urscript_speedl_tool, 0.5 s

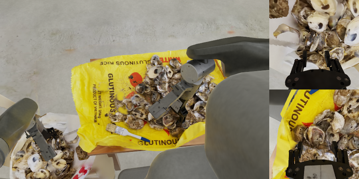R 140 685 307, -15 98 -10, -61 -1 80, 66. L -385 879 266, 0 100 -2, -81 -1 -58, 40. Camera 782, 0 86 52, 100 0 0

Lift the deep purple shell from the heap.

speedl(in_tool([0.001, 0.000, 0.067, 0.00, 0.00, 0.00]), a=5) # right
rq_move(13) # right
speedl(in_tool([-0.035, -0.087, -0.203, 0.04, -0.06, 0.00]), a=5) # left
rq_move(103) # left
